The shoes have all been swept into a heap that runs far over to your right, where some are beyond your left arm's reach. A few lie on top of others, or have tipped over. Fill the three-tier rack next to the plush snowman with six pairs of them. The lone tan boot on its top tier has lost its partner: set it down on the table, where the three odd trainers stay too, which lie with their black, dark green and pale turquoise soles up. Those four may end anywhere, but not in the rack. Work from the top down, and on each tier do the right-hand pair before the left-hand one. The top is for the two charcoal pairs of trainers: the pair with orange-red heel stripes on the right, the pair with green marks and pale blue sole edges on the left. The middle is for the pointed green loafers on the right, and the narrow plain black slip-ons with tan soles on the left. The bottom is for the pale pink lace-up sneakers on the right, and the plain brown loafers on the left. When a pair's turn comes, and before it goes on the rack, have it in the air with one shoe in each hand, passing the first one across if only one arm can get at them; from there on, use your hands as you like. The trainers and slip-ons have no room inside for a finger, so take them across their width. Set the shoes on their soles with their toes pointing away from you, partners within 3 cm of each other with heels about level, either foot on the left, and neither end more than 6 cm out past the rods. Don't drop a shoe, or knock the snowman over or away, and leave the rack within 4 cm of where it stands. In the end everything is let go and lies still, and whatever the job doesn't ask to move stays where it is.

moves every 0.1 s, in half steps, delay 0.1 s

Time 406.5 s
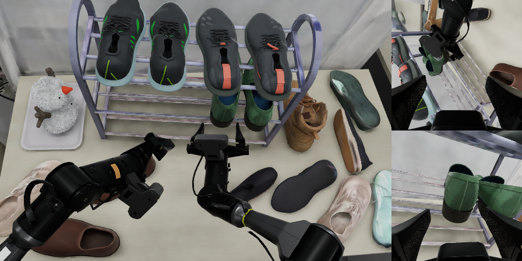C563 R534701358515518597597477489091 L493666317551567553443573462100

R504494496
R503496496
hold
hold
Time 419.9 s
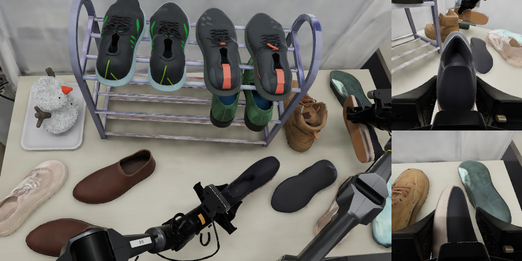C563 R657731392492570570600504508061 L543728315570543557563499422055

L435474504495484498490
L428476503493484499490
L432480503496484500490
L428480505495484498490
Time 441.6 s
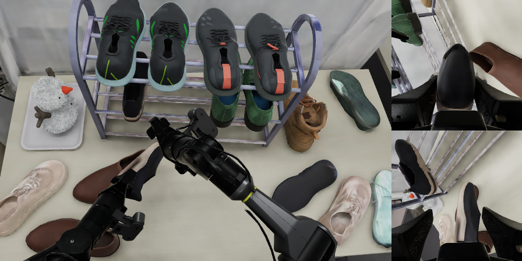C563 R497685335470583547561555443083 L475702315529550582458583464055

R533456486509502504500 L522510500485500483490
R538452483512504505500 L527508500483498480490
R538456483512504505500 L527506500483498480490
R526472489506502504500 L532502502479496472490
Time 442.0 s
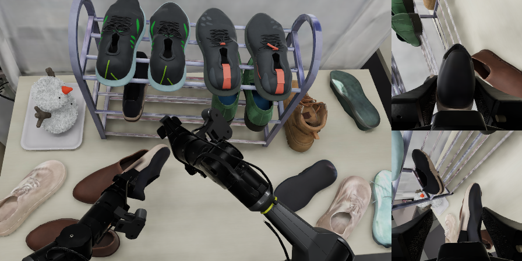C563 R502676333467578553557562446083 L477702316532553579466584457055

R512492496 L536500504477494467490
R504506498 L541494506476494461490
R502508499 L545488509477494458490
R501508497 L545480513478494457490
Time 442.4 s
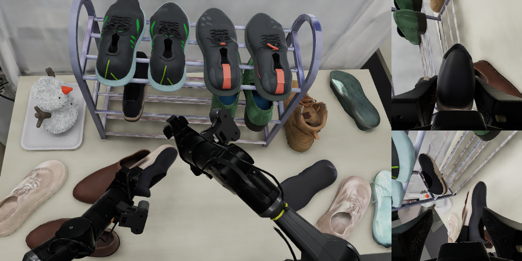C563 R503674333466577555557563447083 L481702317537556574484582446055

R501506497 L545476518480494456490
R501506497 L539472520485492458490
L535472520490494462490
L530472519493494468490
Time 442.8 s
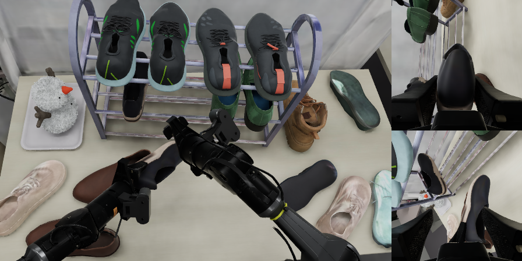C563 R503675332466577554557562447083 L484699320543555572504578438055

L527478513494498474490
L523480511495498476490
L522480512495498478490
L521478514498498479490
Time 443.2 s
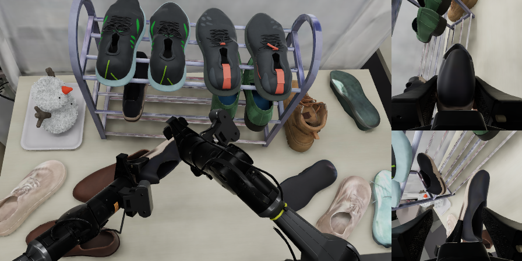C563 R503675332466577554557562447083 L486697321546553571513575435055

L522476516498498479490
L521476514499498480490
L521480510500500482490
L519484506500502487490
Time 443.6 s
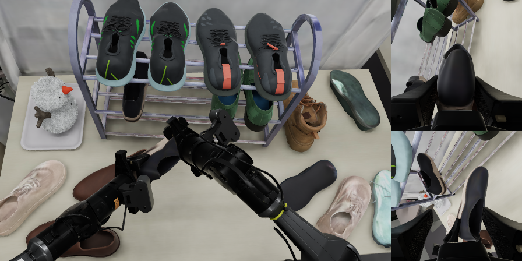C563 R503675332466577554557562447083 L486695323547551572519574435055

L518488504501502488490
L516488505501502488490
L516488505502502490490
L516488505502502490490
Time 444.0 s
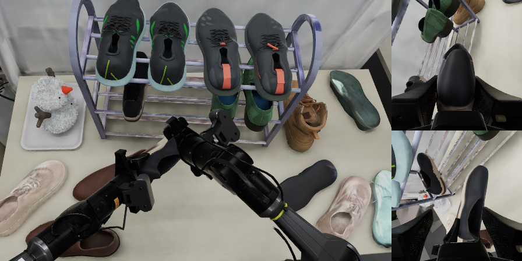C563 R503675332466577554557562447083 L487695323548551572520573435055

L513490503501502493490
L508492503
L504496500
hold
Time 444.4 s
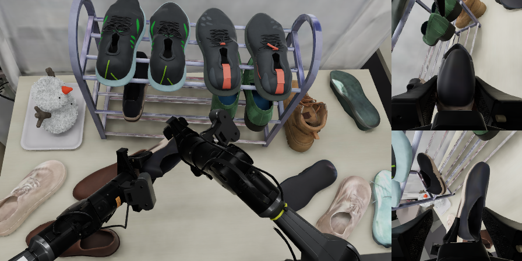C563 R503675332466577554557562447083 L488694324550549572522573435055

hold
hold
L504494507499498494490
L505486515499496485490
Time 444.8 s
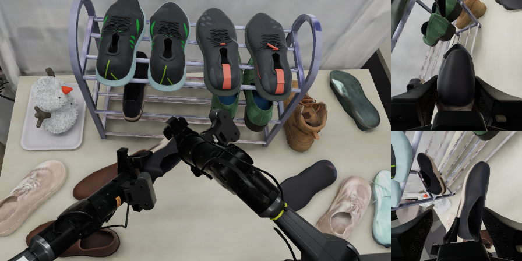C563 R503675332466577554557562447083 L489694324550549572522573435055

L506478529497492477490
L506470538495488469490
L504470543495486464490
L503474546495484464490
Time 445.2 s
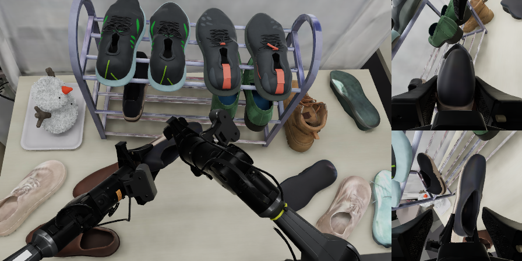C563 R503675332466577554557562447083 L490690329553543574536568435055

L503480550496484466490
L502482553497484468490
L503488555497482468490
L506492555500482469490
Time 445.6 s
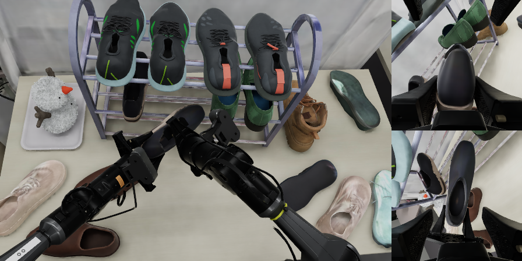C563 R503675332466577554557562447083 L490689338553536577554557437055

L508498561500480469490
L508502565503480470490
L508508568503476470490
L506512569505472470490
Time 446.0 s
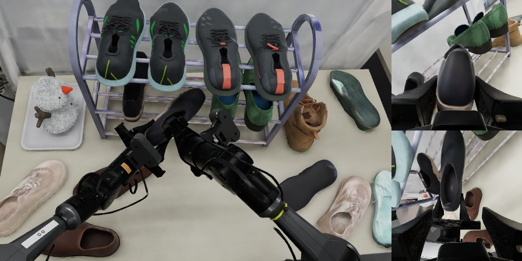C563 R503675332466577554557562447083 L492692348548528583569546444055

L502512566506470472490
L502512562505470475490
L504506552506472477490
L503502546506472477490
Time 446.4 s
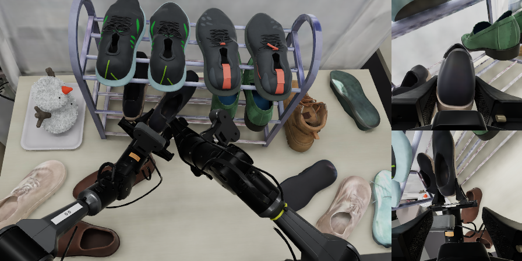C563 R503675332466577554557562447083 L492696359536522591584536458055

L504498538504472478490
L504496534504472478490
L505494527502474477490
L503494523502476477490
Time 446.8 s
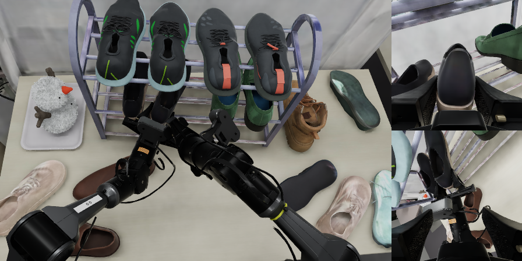C563 R503675332466577554557562447083 L493698366522517596594524474055

L503494519500478478490
L504494516500478478490
L502494513498478479490
L501496511498478479490
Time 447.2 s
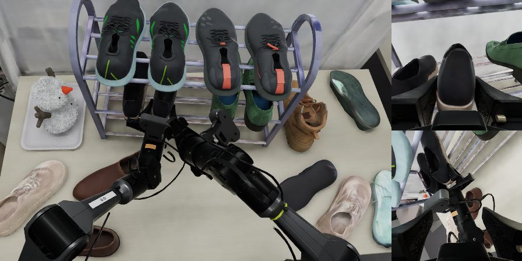C563 R503675332466577554557562447083 L493698370511516598599510488055

L500498509497480481490
L499502507497482481490
L499504503497486486490
L503504501496490488490
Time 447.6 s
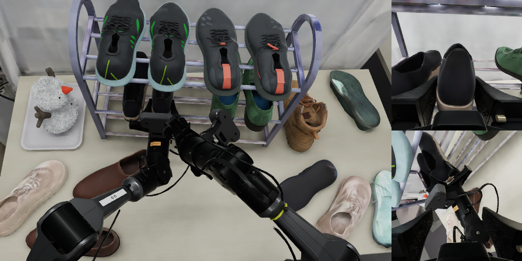C563 R503675332466577554557562447083 L492700372500518598600498501055

L504508498499494494490
L507510496
L507514496
L510516497
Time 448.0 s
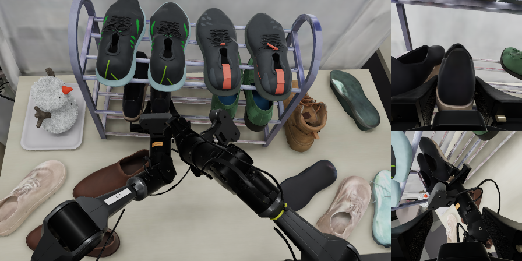C563 R503675332466577554557562447083 L492702372495519598600495506055

L510518497
L511518495
L511512495502506504490
L511512495499506503490
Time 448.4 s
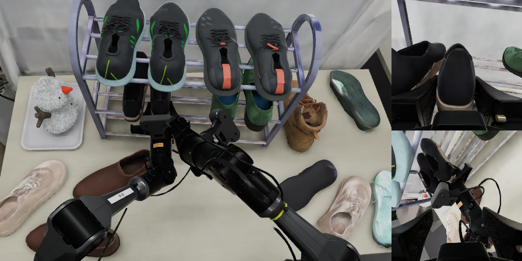C563 R503675332466577554557562447083 L491704372495518598600493507055

L511512495499506503522
L511512495498506505522
L511512495498506505518
L512516494496508504500
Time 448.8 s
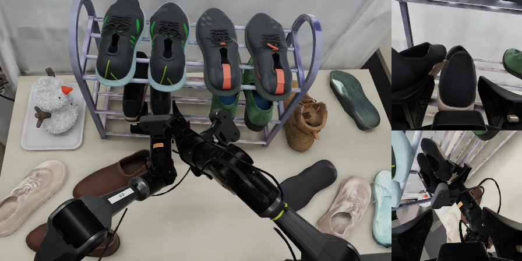C563 R503675332466577554557562447083 L491703372494516598600493507075

L512516494496508504500
L508516494495506503500
L506514495
L505502479
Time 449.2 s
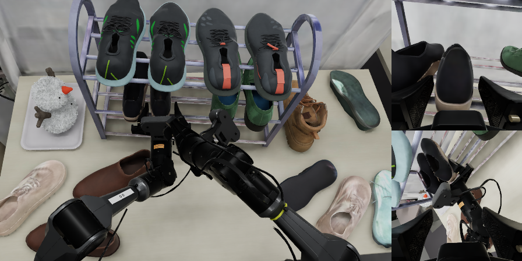C563 R503675332466577554557562447083 L493705372497518598600495504076

L503492462
L501484448
L495476446
L491474451503494496500
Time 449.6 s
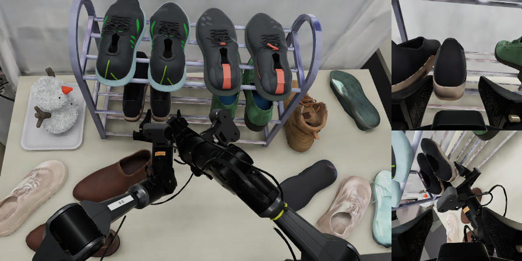C563 R503675332466577554557562447083 L495705364500519598600497501076

L489478465503494496500
L488480472504494498500
L486484478
L486484478
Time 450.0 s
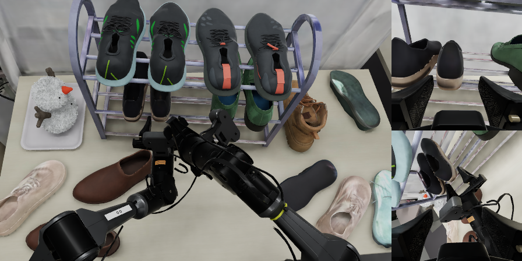C563 R503675332466577554557562447083 L495703359499519598600496501076

L487484479
L488484481
L486484482
L486486482
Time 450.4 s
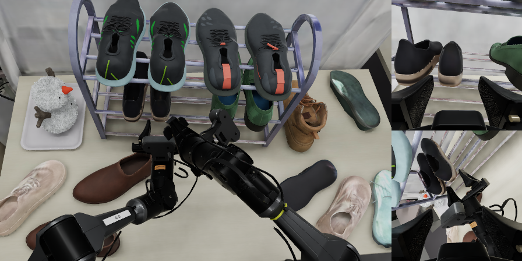C563 R503675332466577554557562447083 L495702356499518598600495502076

L488486486
L489488492
L487490497
L488490499
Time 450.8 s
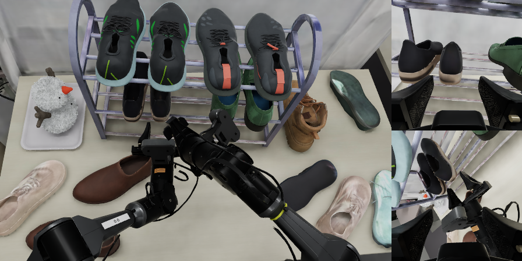C563 R503675332466577554557562447083 L495701354499518598600495502076

L488490499
L491492500
L494496501
hold
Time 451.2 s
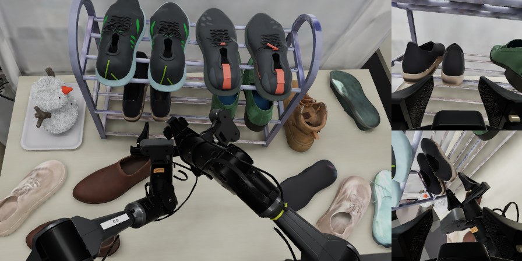C563 R503675332466577554557562447083 L494700354497517598600495504076

hold
hold
R517510512501502493460
R533520521501504488460
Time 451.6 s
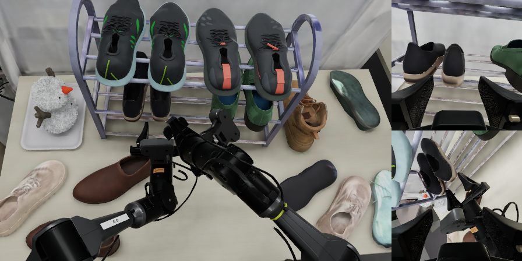C563 R503675332467577554558562447069 L494700354497517598600495504076

R554532531503506483472
R571538538503506479490
R567534535503506480500
R567532535503504480500
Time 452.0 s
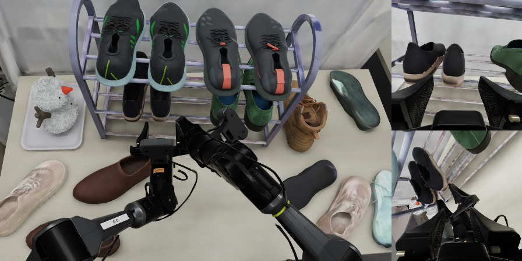C563 R513681337476581554562555444041 L494700354497517598600495504076

R571532534503504480500
R576534535503504480500
R554522527504504487500
R555522524502502486500
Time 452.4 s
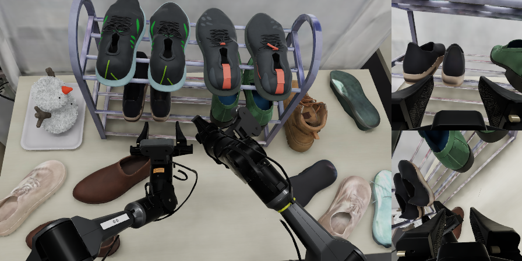C563 R525688341487583553566548442041 L494700354497517598600495504076

R561524523501502484500
R575532525502504481500
R555524519502502486500
R557522516502502486500
